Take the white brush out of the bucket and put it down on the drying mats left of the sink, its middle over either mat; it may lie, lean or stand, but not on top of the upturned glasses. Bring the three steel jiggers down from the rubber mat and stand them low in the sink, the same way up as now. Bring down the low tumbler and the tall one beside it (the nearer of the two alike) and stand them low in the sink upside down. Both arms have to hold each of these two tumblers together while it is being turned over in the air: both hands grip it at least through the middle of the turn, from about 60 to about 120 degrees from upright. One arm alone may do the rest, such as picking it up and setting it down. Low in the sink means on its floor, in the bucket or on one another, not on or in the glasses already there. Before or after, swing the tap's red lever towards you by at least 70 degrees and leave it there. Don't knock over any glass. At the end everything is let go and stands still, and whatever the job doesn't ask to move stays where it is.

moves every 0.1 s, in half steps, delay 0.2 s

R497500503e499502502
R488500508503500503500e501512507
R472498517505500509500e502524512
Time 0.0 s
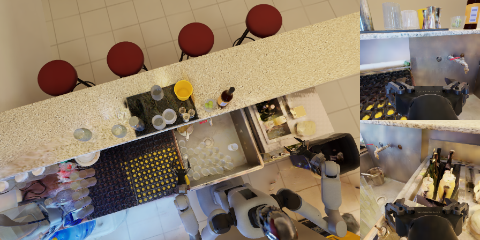C580 R700863278448559562576500564102e740828143 L500859246496525597600502503102e535871094

R455494525505498513500e502536520
R441490534508496516500e504546532
R430486540510496519500e504554538
R415480543511496522500e501560546
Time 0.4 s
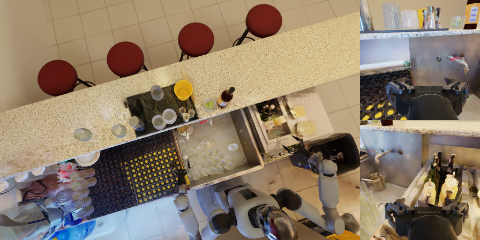C580 R694862283445553564576502564102e740833145 L500859246496525597600502503102e535871094

R403472547512494524500e501564556
R392464547512492524500e500564565
R385456544512490524500e499562575
R378448541510488523500e496560583
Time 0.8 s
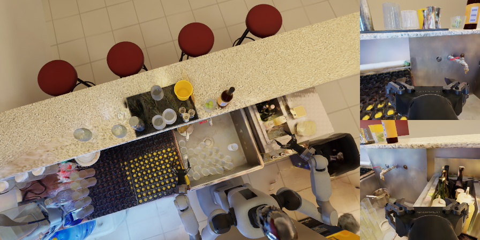C580 R678858292436539566574509566102e741844155 L500859246496525597600502503102e535871094

R373442535511488522500e495554591
R369434529512486518500e493544597
R367432519511484515500e493536601
R370430512510484513500e492524605
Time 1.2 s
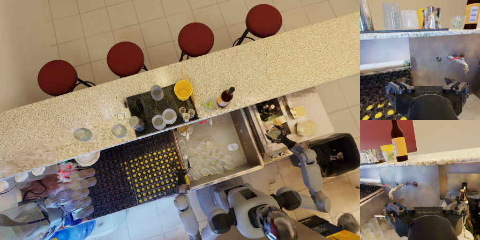C580 R654847300427523564568515572102e740855171 L500859246496525597600502503102e535871094

R376432501509486510500e491514602
R382434493509486506500e492504600
R389440487507486503500e492492600
R399446483507488499500e494482595
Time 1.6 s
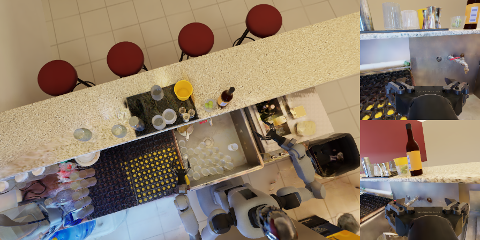C580 R630834303420513558560516578102e738860191 L500859246496525597600502503102e535871094

R411454481506490496500e492476588
R420460478507490494500e494470579
R433468479507492492500e495466569
R443476481506496490500e497462559
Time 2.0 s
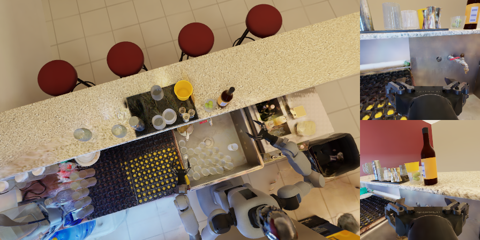C580 R611824301416511553554513583102e737857209 L500859246496525597600502503102e535871094

R453482483506498490500e499462551
R464486483506498491500e500462541
R473492487504498491500e502466533
R480494492504500491500e499470528
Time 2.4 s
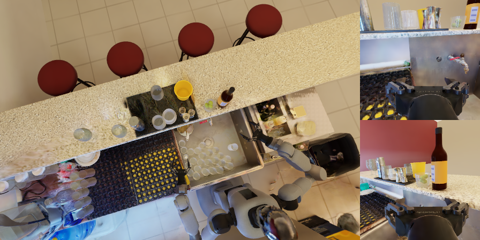C580 R601820298416514552553506584102e736850221 L500859246496525597600502503102e535871094

R487496495505500493500e501476520
R491498494e502482512
R494498498502500496500e501488509
Re500494506
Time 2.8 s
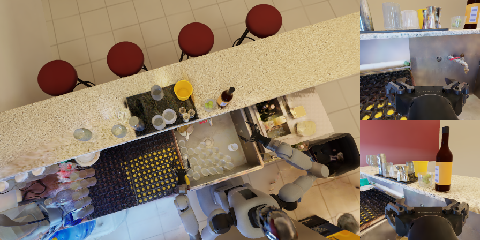C580 R597819296416517552553501585102e736845226 L500859246496525597600502503102e535871094

hold
hold
hold
hold
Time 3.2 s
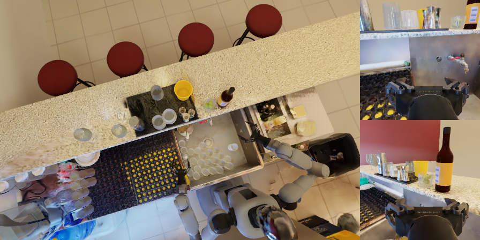C580 R597818296417518552553500585102e736843227 L500859246496525597600502503102e535871094

R492498503499498497487 L505506509498498499500
R482494508498494495487 L510514517
R477488510498490495490e487476538 L514514523498498499500e465478495
R478486512498490495500e492464536 L514514523496498498500e454468490
R485488515498494495500 L517518518496498500500
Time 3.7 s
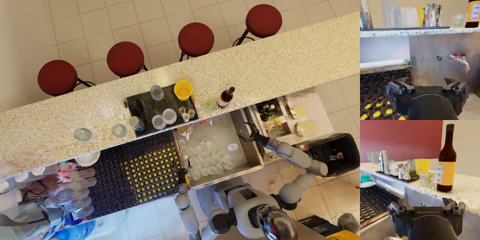C580 R594818296415521549550500586091e734844230 L501861248495526596600501505102e534871094

R482488512498494495488 L515516517496498500493
R478488511498492495488e492458531 L515514521496498498493e459476500
R479488513498492495491 L514512523498498499495e448466500
R481488516499492493500 L518520520496498500500
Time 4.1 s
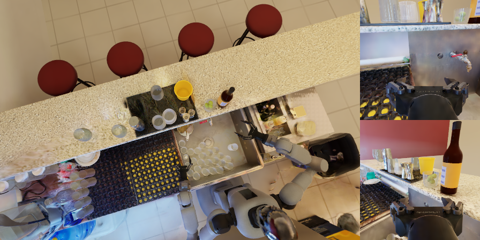C580 R590816298414525544545500589084e732838237 L503864252492529595600501508099e528868094

R480490511498492495500e494452526 L515518517
R482488512498494495488 L515512521498498499500e457476510
R481490514499494493488 L511514522e445466512
R478488512499492493491 L516520519496498500500
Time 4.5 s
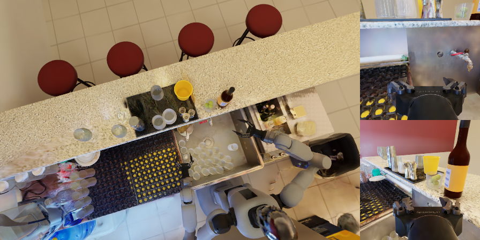C580 R586815300412530538540500592077e730829242 L506867256491531595600501510096e520864096

R478488512498492495500 L511522520494496498500
R482490512498494495500 L513514521e454476522
R480492511498494495490 L511514520498498499492e446464521
R478490511500494496490 L512522518496498500492
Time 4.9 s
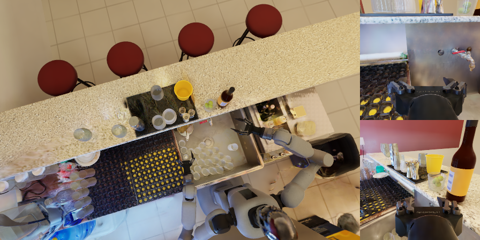C580 R582813302412534533535500594067e727821247 L508870260489532594599500512096e513862100

R477490510500494496493 L513520521496498498494
R477492510498494495500e482454518 L511518522496496498500e460484535
R478492511498494495500e483454515 L510516519e454474533
R480490511500496496492 L511514520496498500500
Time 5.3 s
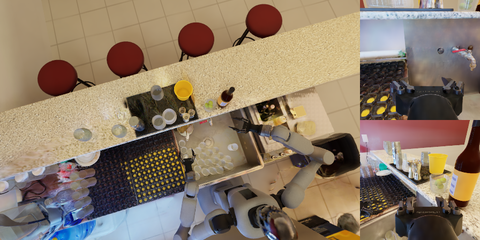C580 R578812303412537528530500595058e724814251 L510874264487535593599500514089e505858105

R478492511500496496492 L511518522
R475494509500494496494 L512516522497498501500e471494540
R474492511500496496500e477458514 L509518521496496500500e468490541
R478494511499496497500e482454508 L510514519
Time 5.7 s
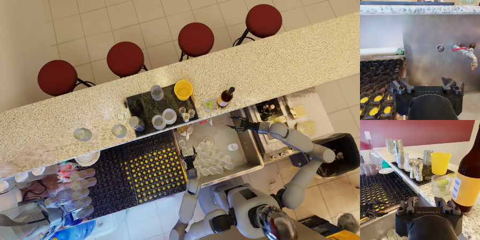C580 R574811305412541524527500596051e720807254 L513877268485537592599500516089e499857112

R479492509499496497500 L510516519496498498492
R478496511 L508522518494498500492e482502538
R474494507499498497500 L509520521494498500494e477496540
R475496507500496496500e475454507 L507520520494498500500
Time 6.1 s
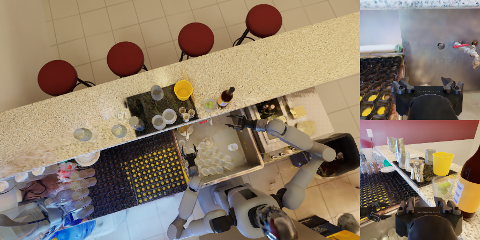C580 R569810306412543522524500597051e716800256 L515881272484540590598500518085e495858119

R477494508e480444502 L507518516
R480494511501500498494 L505522513492498499495e485496531
R477498508499500497494 L504526512487500499495e478488538
R474496507e474462505 L502524516489502500500
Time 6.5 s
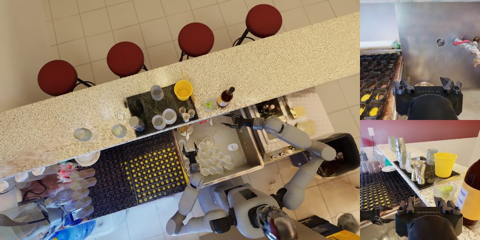C580 R565809307413544520522500597051e712794258 L516884275483543589598500519081e493859125

R473496508e473454502 L501528513490500498500
R479496509502500496500 L502526512490500498500e483488532
R478498506 L501524509489502500494e474472532
R476496505 L494524509487502501494
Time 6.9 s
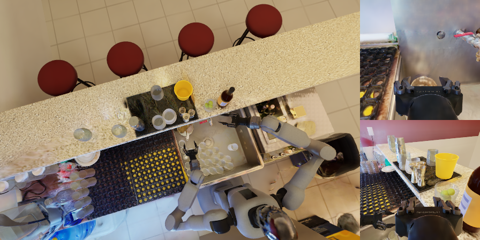C580 R560809309413546519522501598045e707787259 L518890278484551585598500518077e491859132

R474498507e473458498 L498530506486502498495
R473498508e470450494 L497528507486502498500e483482530
R479498509502500496500 L498526506487502499500e479472530
R480498507 L491524507489502500494
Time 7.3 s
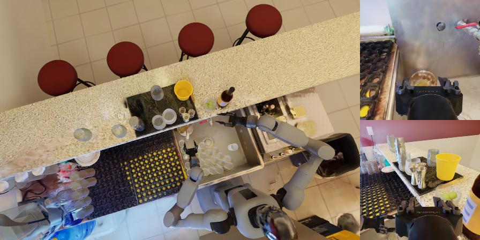C580 R555808309413546519522501598045e703783259 L518896279486559580599501516072e488856138

R476498505 L496530505486504498495
R474498507e468464498 L497530507484504498500e489486532
R474498507e465458495 L499528508486502498500e485480537
R479498509 L491524505487502501500
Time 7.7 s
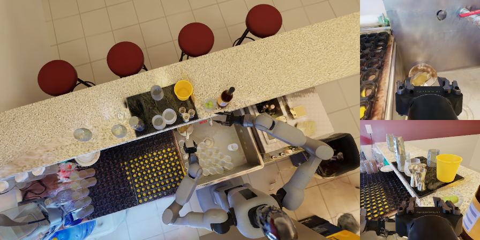C580 R550808310414547519522501598045e698778260 L518901280489567574599501514067e485854143

R477498508501500498500 L494528504487502499494
R474498507 L497528507486502498494
R472498504e465472496 L500532506484504498495e482466538
R474498505499500497500e465468495 L493526508486504498500
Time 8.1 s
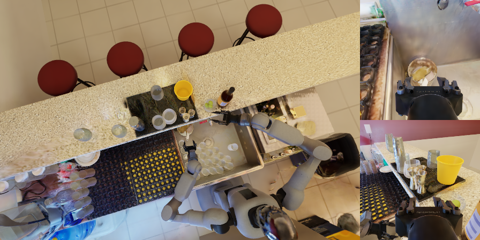C580 R546808312414548519522501598045e693773259 L518907281491574567599501512064e484851149

R480498507 L490524504487502499500
R479496509 L494526504487502499494
R478498506 L494526504487502501494
R477500504e469480496 L490524503487502501500
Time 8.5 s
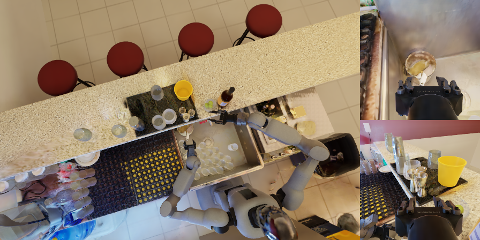C580 R541807313415549519522501598045e687769259 L518912282495580559600500509061e481845157

R479500504e471476492 L492522503489502500500
R483498506 L494520504489502500500
R484496507501500498500 L497520503489502500500e493466532
R488496504 L498512506494502500500
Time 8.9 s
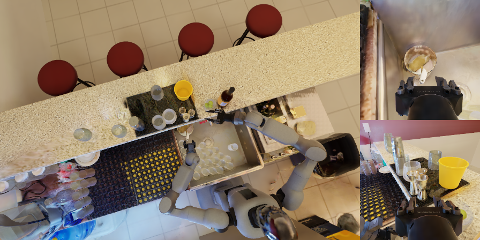C580 R537808313415549519522501598045e682767259 L518917282496585552600500507056e479839163

R488498504 L496512505496502500494
R488500502e480482492 L498512504494502500494
R487502499e478480491 L499512502494502500500
R490498503 L497510503494500500500
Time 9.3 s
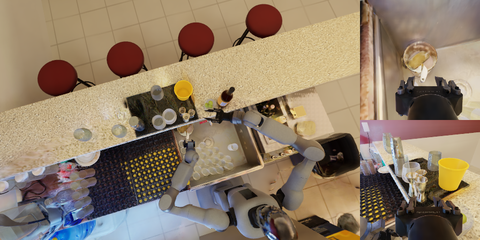C580 R535807314415549519522501598045e679766259 L518920283497588548600500506053e478835168

R490496504 L499512502
R490496503 L498508504496502500500
R490500503 L499510502494502500500e500472522
R489500500e483490495 L498508506
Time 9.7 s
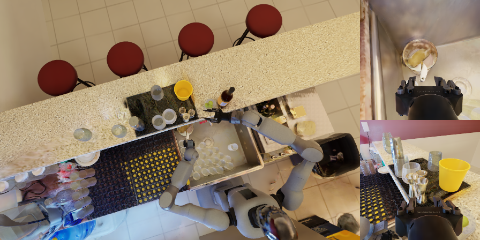C580 R533807315415549519522501598045e676763258 L517922283498590544600500505051e478832172

R489500500e481488494 L498508506496502500500
R490498503501498498500 L499512502494502500500
R490496504 L498508506
R490498504 L497510501496500500500
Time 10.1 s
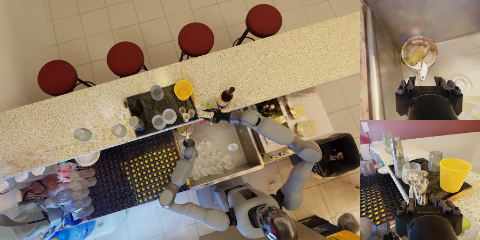C580 R531807315415550518521501598045e674762257 L518924283499591541600500504051e479828176

R491502501 L499510502494502500500e503468525
R494502500 L500504504e501464524
R496500500 L494500504
hold
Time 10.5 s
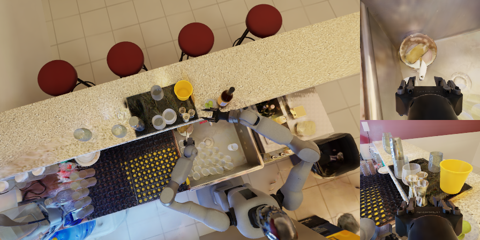C580 R530807315415550518521501598045e672762257 L518926283500593537600499503051e479825179

hold
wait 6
R494502500 L500512504
R489506500 L499522508
R487508499 L497530507
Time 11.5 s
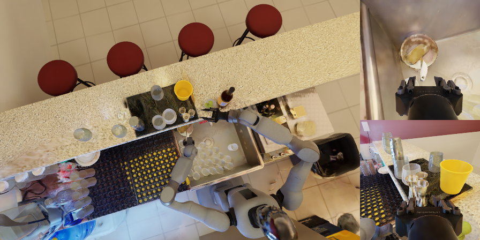C580 R529807315415550518521501598045e671762257 L517926284499593538600500503051e479823181

R487506499 L496534505e508484527
R487504499 L498530506e508478529
R487506501 L494526509
R484506502 L495528511
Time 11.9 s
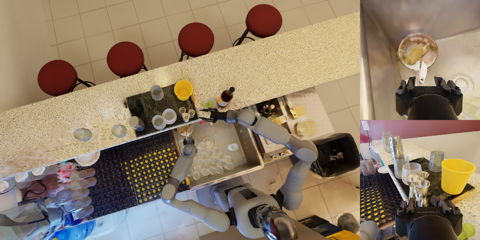C580 R527809315415550518521501598045e669763258 L518932286500593538600499503051e481823184

R484506502 L496530509
R485506500 L496530505e511490526
R486506503 L495530507e512484529
R486506503 L494526510
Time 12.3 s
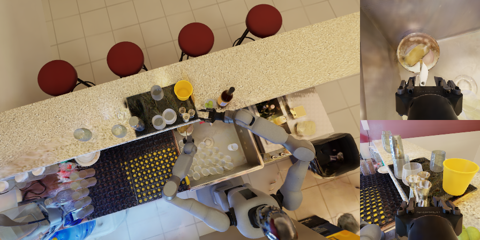C580 R524810315415550518521501598045e667763259 L518937288500593538600499503051e482822189

R486506503 L494528510
R488504504 L497528507
R483508504 L497524501
R478510506 L497518503e509488521
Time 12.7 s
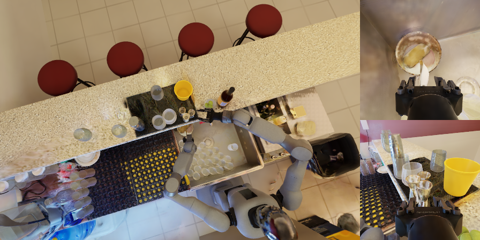C580 R522812315415550518521501598045e664764259 L517942290499593538600500503051e485821193

R475514507 L498512499500500500460e509480521
R475512507 L496502500500500500460
R483508506 L496488498500500500460
R488504504e494516509 L498478499500500500479
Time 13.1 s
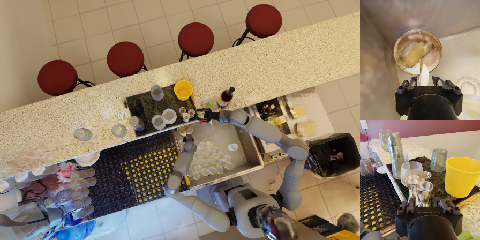C580 R517814316415550518521501598045e660766260 L517945291500593538600499503031e486820196

R492502503e499516508 L498470499500500500484
R495502502 L501470498500500500484e499468502
R498500506 L501468498500500500483e500464504
R498500504 L501470498
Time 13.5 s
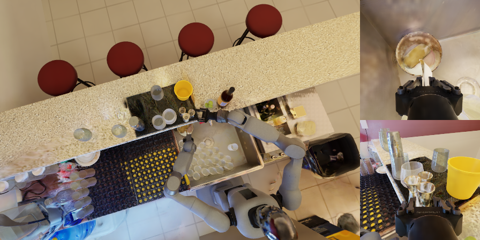C580 R515816316415550517521501598045e658769261 L517941291500593538600499503018e485817196

R497502501 L503472497
L500484496
R499500502501502498460 L499480497
R499498502501502498460 L499474497e502470501
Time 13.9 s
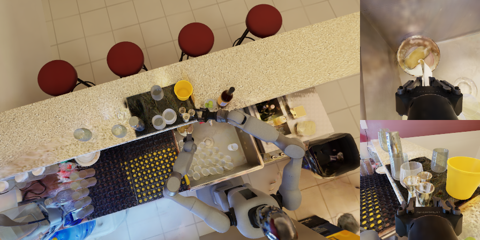C580 R514816317415550518521501598045e658769262 L517935291500593538600499503018e485812195

R498496499502500501466e502508505 L501468498e502462501
R499498502502500501467e506510507 L501468498
R501502503498500499467 L501470498
L500478496
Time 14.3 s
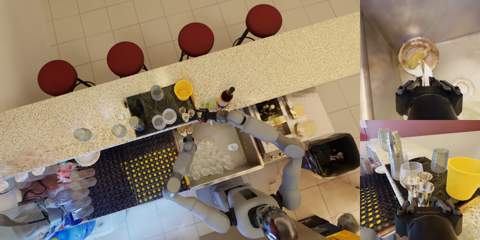C580 R514816317415550518521500598034e658769262 L517930291500593538600499503018e485807195

R499496502 L500478496
R500496500 L500474496e504466502
R500492500 L501468498e506460502
R500490500 L501468498
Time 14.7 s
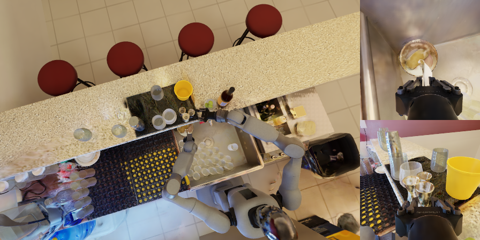C580 R514816317416551518521501598034e658770262 L517925290500593537600499503018e484804194

R498490499 L502472494
R499490497 L500474494
R499490497 L500474496e504470500
R502488496 L502472496e508464501
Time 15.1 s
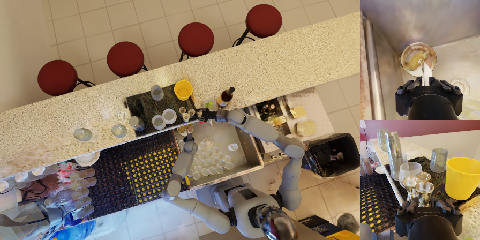C580 R515815317416551518521501598034e658769262 L517919290500593538600499503018e485798193

R502488496 L503470499
R503488497 L503474497
R503490499 L502476494
R503490499 L500478496e509470499
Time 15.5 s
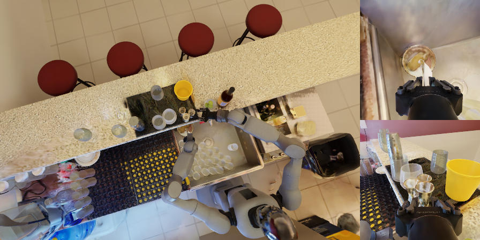C580 R515813317416551518521500598034e658769261 L518913290500593538600499503018e486793192

R503490499 L502482496e513464505
R503490499 L501482498
R505492498 L500486496
R503492497 L502486496
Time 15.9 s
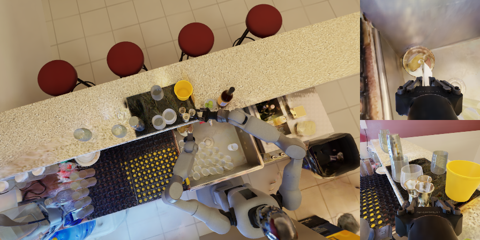C580 R515812317416551518521501598034e658768261 L518909290500593538600499503018e487788192

R503492497 L500488496e511472505
R503492499 L500488496e517468507
R503492499 L499488497
R503492499 L502492496
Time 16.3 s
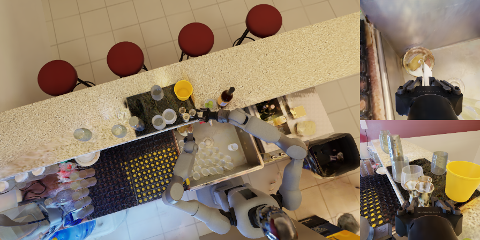C580 R516811316416551518521501598034e659768261 L518906289500593538600499503018e488784192

R503492499 L503492497
R504494500 L502490496e515474506
R504494500 L499490497e519468508
R503494499 L501490498
